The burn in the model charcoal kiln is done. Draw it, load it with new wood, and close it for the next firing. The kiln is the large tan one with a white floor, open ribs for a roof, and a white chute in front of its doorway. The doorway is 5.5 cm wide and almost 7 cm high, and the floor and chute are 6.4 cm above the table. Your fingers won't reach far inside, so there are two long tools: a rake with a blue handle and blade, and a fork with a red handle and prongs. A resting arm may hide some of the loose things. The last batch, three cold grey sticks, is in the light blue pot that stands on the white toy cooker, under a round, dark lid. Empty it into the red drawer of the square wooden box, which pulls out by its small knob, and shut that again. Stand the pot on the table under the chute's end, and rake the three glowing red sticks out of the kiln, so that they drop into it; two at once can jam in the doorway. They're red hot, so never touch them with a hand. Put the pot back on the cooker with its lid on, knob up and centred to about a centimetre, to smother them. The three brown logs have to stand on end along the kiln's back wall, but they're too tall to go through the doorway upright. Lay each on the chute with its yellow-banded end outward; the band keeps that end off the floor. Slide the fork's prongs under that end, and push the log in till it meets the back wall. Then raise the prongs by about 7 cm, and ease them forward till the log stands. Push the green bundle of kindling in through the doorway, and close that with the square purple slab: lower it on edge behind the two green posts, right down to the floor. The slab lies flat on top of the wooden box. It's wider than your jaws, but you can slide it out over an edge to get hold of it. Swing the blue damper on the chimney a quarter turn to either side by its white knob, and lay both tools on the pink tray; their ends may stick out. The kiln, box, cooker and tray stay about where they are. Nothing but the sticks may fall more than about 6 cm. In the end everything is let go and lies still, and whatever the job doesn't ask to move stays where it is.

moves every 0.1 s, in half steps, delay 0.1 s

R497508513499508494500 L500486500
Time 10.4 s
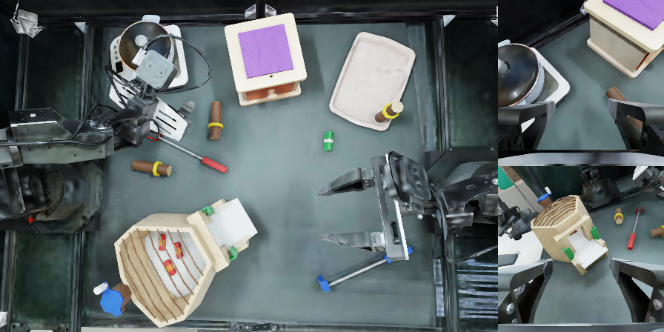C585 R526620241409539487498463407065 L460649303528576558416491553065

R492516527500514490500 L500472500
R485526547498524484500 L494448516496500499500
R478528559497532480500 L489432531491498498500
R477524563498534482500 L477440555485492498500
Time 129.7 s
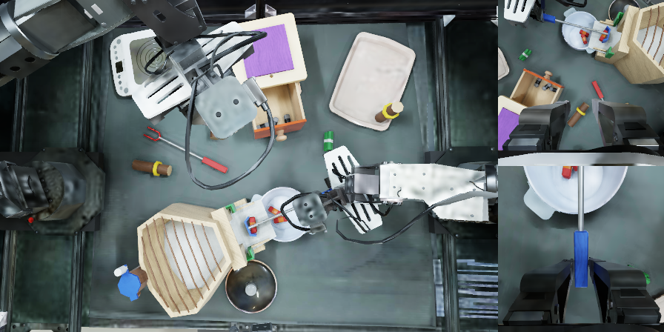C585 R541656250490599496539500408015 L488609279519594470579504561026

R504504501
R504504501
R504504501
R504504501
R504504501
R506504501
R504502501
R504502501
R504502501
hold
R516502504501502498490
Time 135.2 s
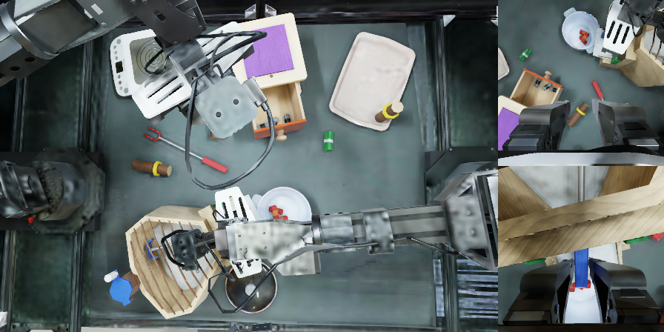C585 R492655233494600498527500404015 L488609279519594470579504561026

R438452482496492524490
R450452481496496524490
R469448483497498521490
R483444488497498521490
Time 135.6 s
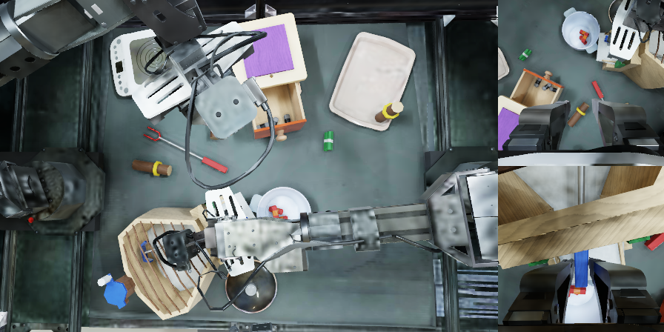C585 R490655233494600498529500404015 L488609279519594470579504561026

R498448492497496519490
R512448497498496517490
R526456504500496510490
R531468507
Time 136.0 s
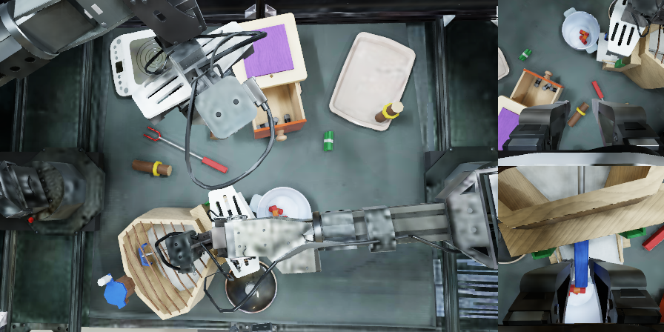C585 R491652233489599497531500405015 L488609279519594470579504561026

R522470507
R518472506499500504490
R514470505
R512472507501500504490
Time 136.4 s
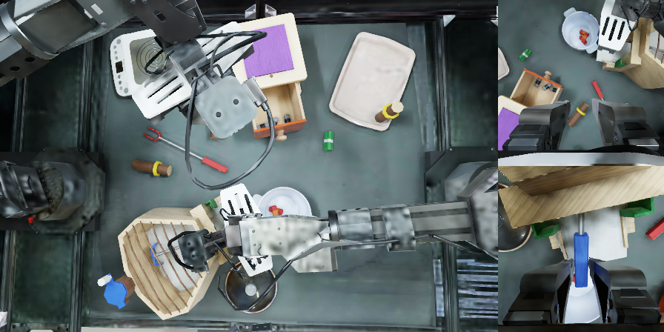C585 R496652234491600497532500405015 L488609279519594470579504561026

R510472508
R501478506499498506490
R497482503498498507490
R492484502497498505490
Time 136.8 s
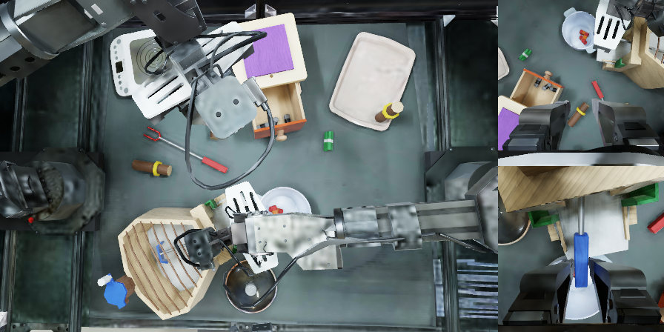C585 R498653235492600497532500405015 L488609279519594470579504561026

R494480499
R494480499
R493480498
R494480499
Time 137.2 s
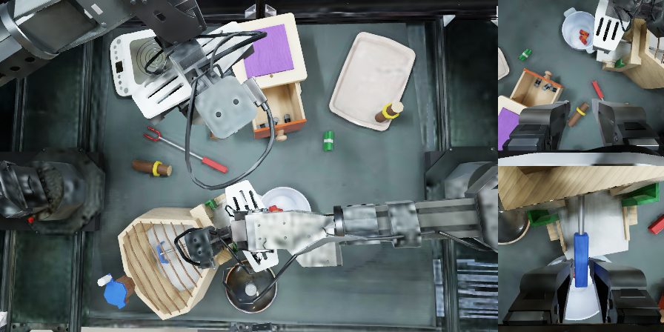C585 R499653235492600497533499406015 L488609279519594470579504561026

R494480499
R494480499
R494480499
R494480499
R494480499
R492482500
R494484499
R494488499
R496488499
R496490501
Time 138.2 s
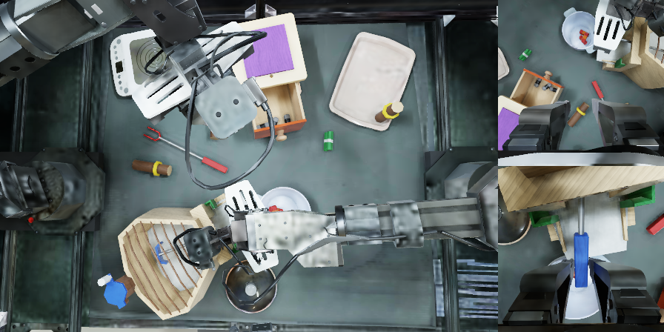C585 R498652235491600496533500406015 L488609279519594470579504561026

R496492501
R496492501
R496492499
R496492499
R498492499
R498492499
R498492499
R498494499
R498494499
R498496499
R498496499
hold
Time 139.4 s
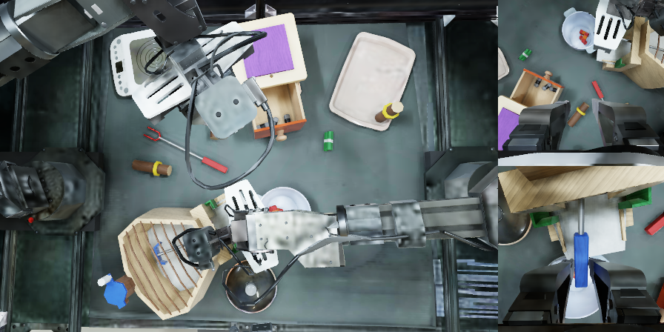C585 R498651235490599496533500406015 L488609279519594470579504561026

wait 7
R515506511503498497490
R528510520504496493490
R545516532504490491490
R556522542504488491490
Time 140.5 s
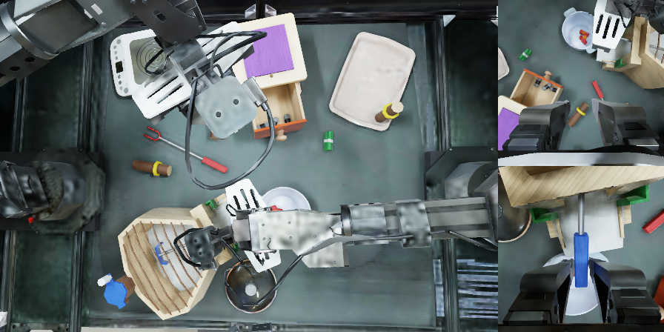C585 R500651237491600497535501406015 L488609279519594470579504561026

R561522549502486493490
R563522548501484496490
R567522547501486496490
R570522549501488496490
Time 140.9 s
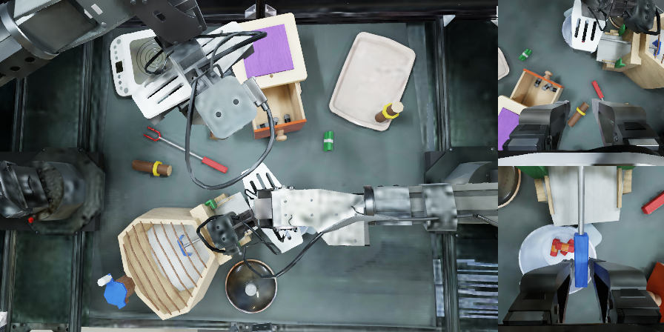C585 R509652244493600498544501410015 L488609279519594470579504561026

R574520548501492496490
R576520547501494496490
R576518547499496494490
R577518547499496494490
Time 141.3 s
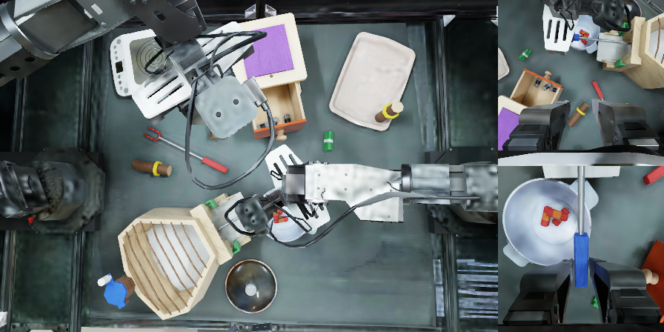C585 R519653253493600499549502413015 L488609279519594470579504561026

R581518546499498494490
R583516543499498494490
R567516531499500494490
R567510529499500494490
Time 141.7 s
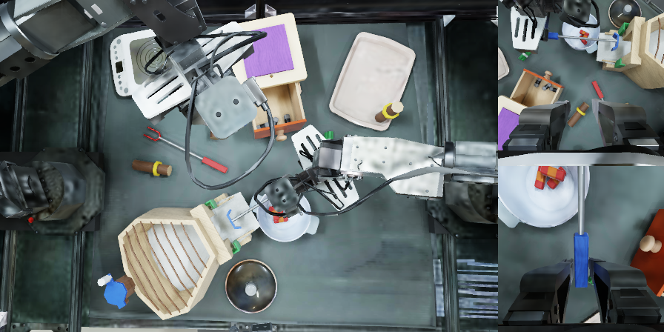C585 R531652261493600498551502414015 L488609279519594470579504561026

R576506531498500492490
R564508525498500492490
R559512537498496490490
R558516550498490490490
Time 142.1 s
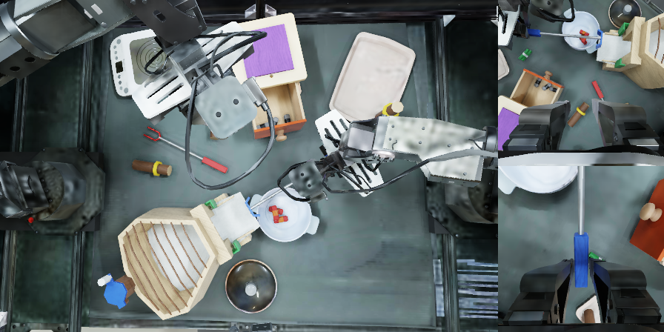C585 R540650267492600499552503415015 L488609279519594470579504561026

R553516547498492490490
R548528554498492490490
R545540557498486490490
R547546565497484488490
